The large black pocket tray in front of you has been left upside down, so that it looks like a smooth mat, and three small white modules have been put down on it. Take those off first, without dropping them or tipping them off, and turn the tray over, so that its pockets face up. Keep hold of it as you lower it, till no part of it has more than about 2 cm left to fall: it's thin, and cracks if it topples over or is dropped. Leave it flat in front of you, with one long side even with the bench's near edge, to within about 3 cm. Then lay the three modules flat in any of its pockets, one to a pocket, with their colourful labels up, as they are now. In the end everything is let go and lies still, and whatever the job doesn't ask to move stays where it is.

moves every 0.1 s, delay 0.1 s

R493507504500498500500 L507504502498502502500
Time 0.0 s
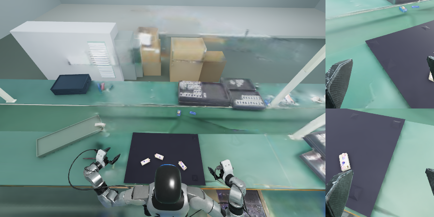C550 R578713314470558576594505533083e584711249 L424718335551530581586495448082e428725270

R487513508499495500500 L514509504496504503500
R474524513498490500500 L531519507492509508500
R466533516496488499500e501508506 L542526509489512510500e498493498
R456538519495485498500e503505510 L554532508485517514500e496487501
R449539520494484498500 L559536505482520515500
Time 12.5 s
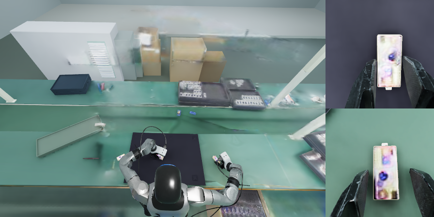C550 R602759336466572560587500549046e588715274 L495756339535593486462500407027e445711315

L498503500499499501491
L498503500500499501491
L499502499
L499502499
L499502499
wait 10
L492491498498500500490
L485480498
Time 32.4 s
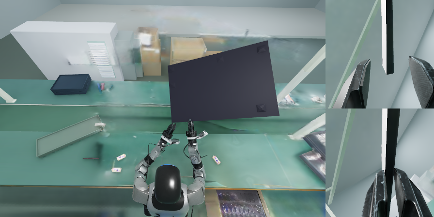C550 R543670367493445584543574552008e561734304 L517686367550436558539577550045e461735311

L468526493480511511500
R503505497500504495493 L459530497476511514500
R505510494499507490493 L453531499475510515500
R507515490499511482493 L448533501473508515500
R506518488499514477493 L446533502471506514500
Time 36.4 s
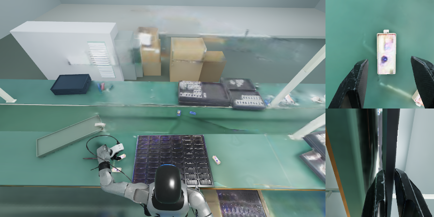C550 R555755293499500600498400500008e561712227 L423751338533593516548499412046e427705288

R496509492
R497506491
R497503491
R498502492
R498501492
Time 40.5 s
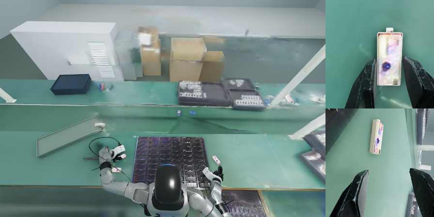C550 R596747320541553574541417537046e580710243 L423759338533593517548499412027e427707289

R516504525484508531500
R513502523484508532500
R512501521484508532500
R510499519486507529500
R508499517488505528500
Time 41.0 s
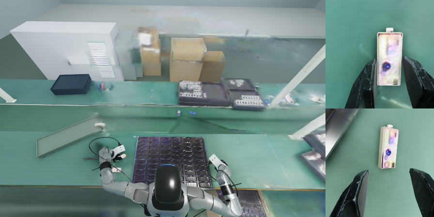C550 R601751329513586549576459551046e588709262 L423759338533593517548499412027e427707289

R506498515490504524500
R507497513492504520500
R506496510493503516500
R507495508495503513500
R507492506496502508500
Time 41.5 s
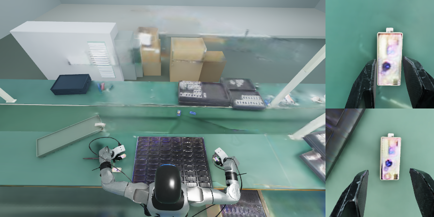C550 R600753333484593533585496552046e589705275 L423759338533593517548499412027e427707289

R509490506498502505500
R507491506
R506491507
R504490508504501498500
R503489510505500498500
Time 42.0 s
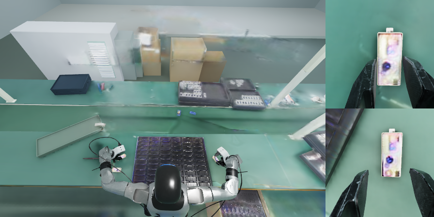C550 R602753331479594527586504551046e589705280 L423759338533593517548499412027e427707289

R503488511506500498500
R503488511506501498500
R503490509505501498500
R502492506504500499500
R502495503
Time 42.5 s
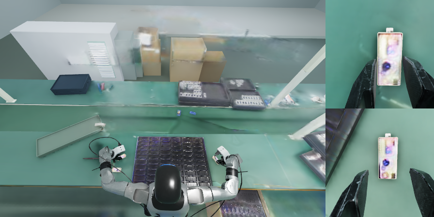C550 R602751333481593531586501550046e589705280 L423759338533593517548499412027e427707289

R501497502
hold
hold
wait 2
R496505504 L506492501501502500490
R492510508 L513483502502504500490
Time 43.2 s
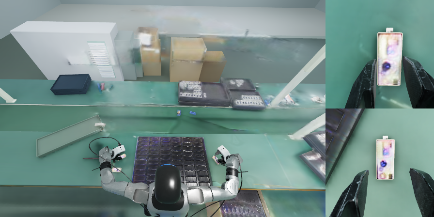C550 R603750334481593532586500551046e589705280 L423759338533593517548499412027e427706289

R493518506 L530477502501511499490
R497525501 L544473504502516498490
R500523499 L555477502501519497490
R500520499 L559481499500521498490
R500512498 L557487498500521499490
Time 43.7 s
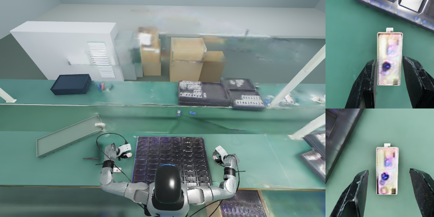C550 R601757336481592533586500550046e588709282 L438752339537592511533498406027e427703288

R500507498 L553491498501519499490
R500504498499500500471 L544497497502517500490
R499504499499500500471 L539501497502515501490
R499504499499500500483 L528506499502512502490
R499504499499500500491 L521509499502510503490
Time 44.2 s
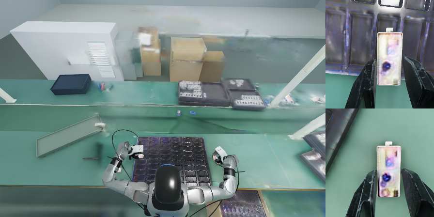C550 R601758336481593533586500550027e588710282 L459752337540592499506496400027e428705293

R499504499499500500491 L511505500502506502490
R499504499499500500491 L506499502503504501490
R499504499 L503496503503502500490
R499503498 L503496502503502500490
R499503498 L503495502502502500490
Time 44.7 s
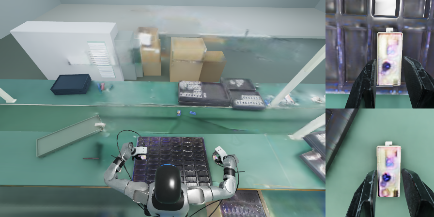C550 R601758336481593533586500550027e588710282 L461754337538593498503497400027e429707295

R498503499 L502495501
R499503498 L501496502
R499503498 L501498501
R499503498 L501498501
R499503498 L501498501
R499503498
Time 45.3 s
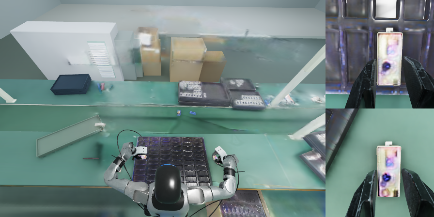C550 R601758336482593533586499550027e588710282 L462753337538593499502498400027e429707295

R499503498
R499503499
R499503498
R495492497499494501490 L498502502500501500490
R490480496500487502490 L496503504
R479472494501475502490 L497505504
R474465496503467501490 L498506502
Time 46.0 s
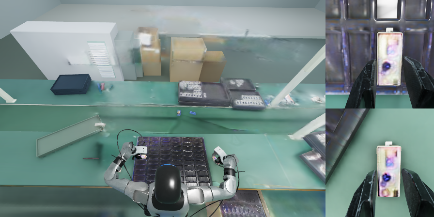C550 R598755334476593528579502561027e589708281 L461754339538593499500499400027e429707295

R463471496504461501490 L499506500
R457479494504458501490 L498505499
R456487493504459500490 L499504499
R458490493504462500490e500489501 L499504499
R466495493503467499490e499489503 L499503499e500494500
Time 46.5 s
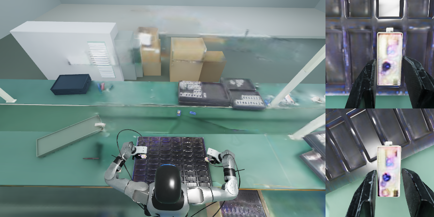C550 R581749330463592513532500595027e589705279 L461754339538593499499499400027e429708296

R469501492501471500490 L499503499e500494500
R477506494500478500490 L500502498
R485508494500483499490 L500503497
R494505496500490498490 L500500500
R498499499501495499490e500494501
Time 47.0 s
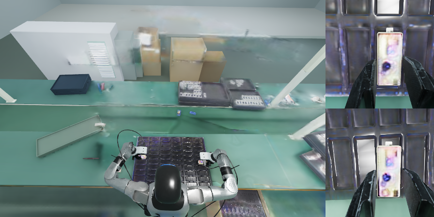C550 R572752327461592500501500600027e589705281 L461755338537593498500498400027e429707296

R500496501e500493501
R500496501
R499495502
R500494502
R500495502
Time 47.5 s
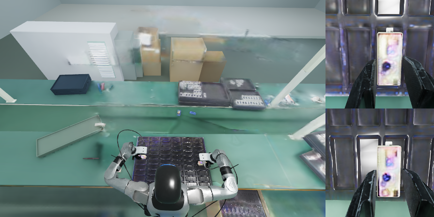C550 R572752326462593499500501600027e589704281 L461755338537593499500498400027e429706296

R500496502
R500498502
hold
hold
hold
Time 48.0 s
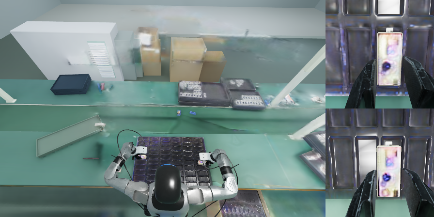C550 R572751327462592500499499600027e589704281 L461755338537593499500498400027e429706296

hold
R497501504 L499501500
R494503508499499500490 L500503500500501500490
R495506505 L500505500
R500509500 L499506500
R502508497e500494501 L499506500
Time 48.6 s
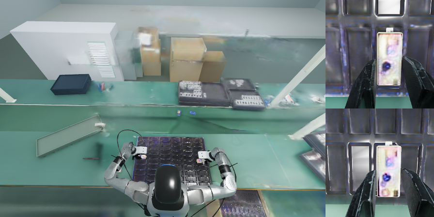C550 R570752330461592501499499600027e588705283 L461756338538593499499499400027e429707296

R501506498e500493501 L500506500
R499505497 L500505500
R499504498 L500504500
L499503500500500501514
L499503499500500501508
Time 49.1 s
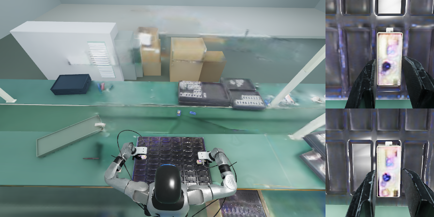C550 R570753329462592499499500600027e588703284 L461757338538592499499499400030e429707296

L499503499
Re500495500 L499503499
Re500495500 L499503499
L499503499
R499502499 L499502499
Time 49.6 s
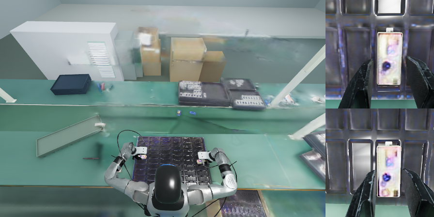C550 R570753329462592499498500600027e588702284 L461757339538593499499500400034e429707296

L499502499
L500502499
L500502499
L500502498
L500502499
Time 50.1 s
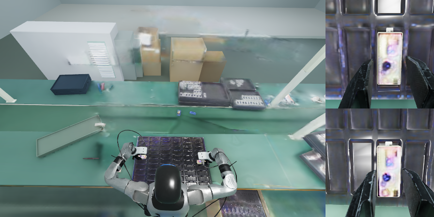C550 R570753329462592499499500600027e588703284 L461757339538593499499500400034e429707296

L500502499
L500502499
L500502499
L493492498499500499513
R500501501 L486483498500500499513
R500502501 L474477494500501498507
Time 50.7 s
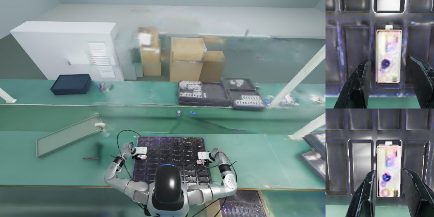C550 R570753329462592499499500600027e588703284 L458756338536593499500498400046e429706294

R501503500 L467474492501502497500
R500505500 L459482485501502497500
R500506500 L455491479502502498500
R501507499 L455497475502502498500
R501506499e500497501 L457499475503502498500
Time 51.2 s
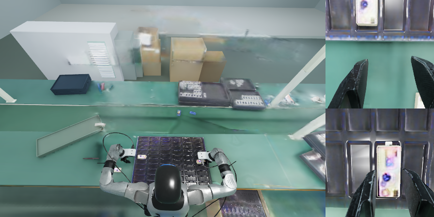C550 R570754329461592500499500600027e588703284 L439751330536593497499497400046e427700286

R501505499e500496501 L461499476503501498500
R501504498 L464498477503501499500
R501503498500500500514 L470496480503501499500
R501502498500500500508 L472495481
R501502498 L477493484
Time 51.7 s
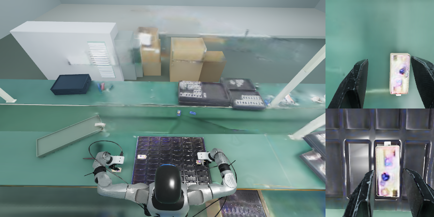C550 R570756329462592500499500600036e588702285 L424752319537593497498498400046e426698282

L480493487
L488495492
L494496497
L498497499
L498498499
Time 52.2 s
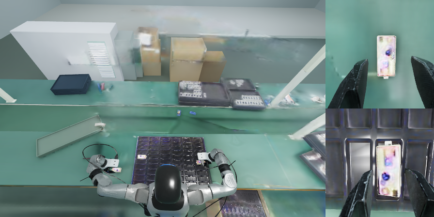C550 R570756329462592500498500600035e588702284 L419751316538593498497499400046e426698282

L498498499
L498498500
L499498500
L499499500
hold
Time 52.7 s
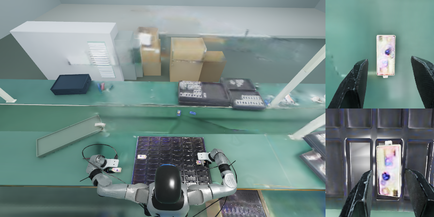C550 R570756329462592500498500600035e588702284 L419751315538593499498499400046e426699282

hold
R500499500500500500495 L500504501
R500498500500500500495 L500509502
L500514501
L499518500
L499517499
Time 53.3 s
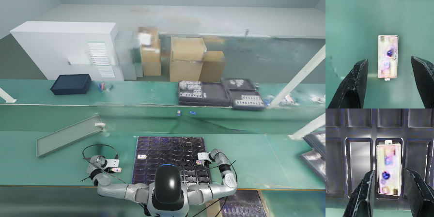C550 R570756329462592500499500600030e588702284 L419754316538592499498500400046e426700282

R500499500 L499516499
R500499499 L499512499
L499510499
L499507499
L500504499
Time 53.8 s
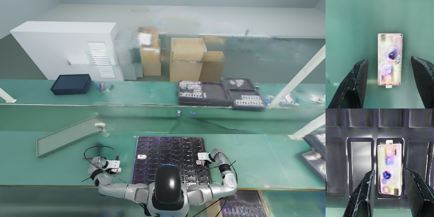C550 R570755329462592500498500600030e588702284 L419758316538593499498500400046e426703283

R500500500500500500504 L500502499499501501471
R500500501 L500502499499501500471
L500502499499501500483
Re499496502 L500501500499500500491
Re499496502 L501501499499500500491
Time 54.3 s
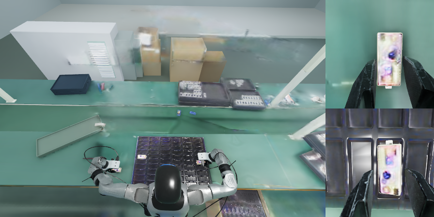C550 R570755329462592500498499600034e588701284 L419759316538593499498500400027e426703284

R500502499 L501501499499500500491
R501502498
hold
hold
hold
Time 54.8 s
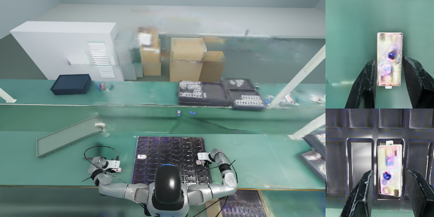C550 R570756329462592499498500600034e588701284 L419759316537593499498500400027e426703283

L506493503
L510484507
R500500499 L524479513498500499490
L532477516497500499490
L545482515496501499490
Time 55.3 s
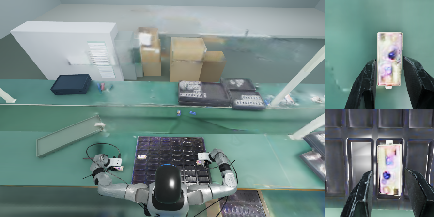C550 R570755329462592500499500600034e588700284 L424754319538592497497497400027e426699283

R499501498 L553486515496502499490
R500501497 L557489511497502499490
R500501497 L557490509
L552494503
L546495500503499501490
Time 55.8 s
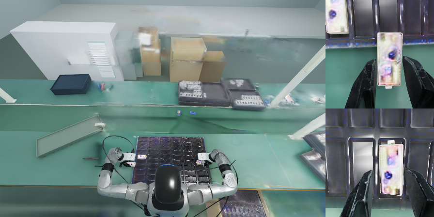C550 R570755328462592500498500600034e588700284 L449749323539591490495491401027e427696282

R500500501 L537501497505498501490
R500500502 L531505496506498501490
L521507496506498501490
L514508497505498501490
L508505499504499500490
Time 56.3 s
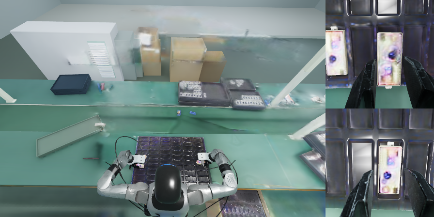C550 R570755329462592500498499600034e588700284 L460752321537593497498498400027e427695282

L504502500
hold
L501498501
L502498501
L502498501
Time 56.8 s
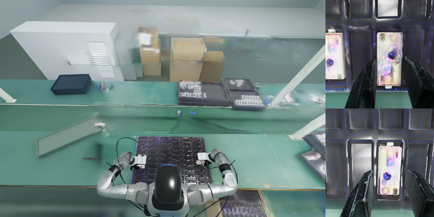C550 R570755329461592500498500600034e588700284 L461753321537593499499499400027e427694281

L501499501
hold
hold
hold
hold
